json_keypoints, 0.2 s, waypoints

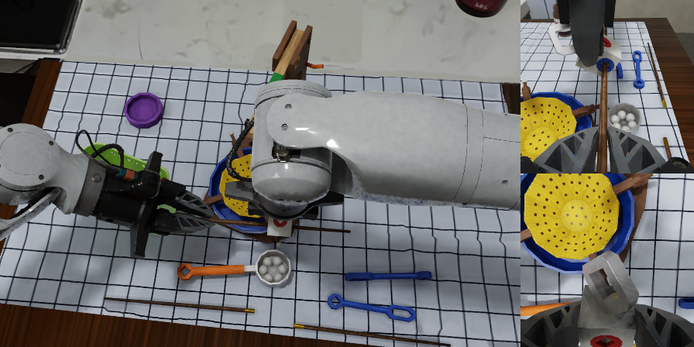R 322 -23 162, 9 1 -100, -1 -100 -1, 34. L 310 84 153, 0 -83 -55, -100 0 0, 5. Camera 88 -12 806, 42 3 -91, 8 -100 0
{"right": {"points": [310.8, -24.5, 281.7, 321.8, 3.5, 162.4, 321.5, -50.5, 161.9]}, "left": {"points": [310.5, 184.1, 219.4, 297.8, 84.1, 153.1, 323.0, 84.0, 153.1]}}

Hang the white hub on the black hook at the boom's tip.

{"right": {"points": [310.8, -24.3, 281.7, 321.7, -13.4, 162.3, 321.6, -33.4, 162.1]}, "left": {"points": [309.1, 173.2, 218.9, 298.5, 73.0, 153.1, 318.5, 72.8, 153.1]}}
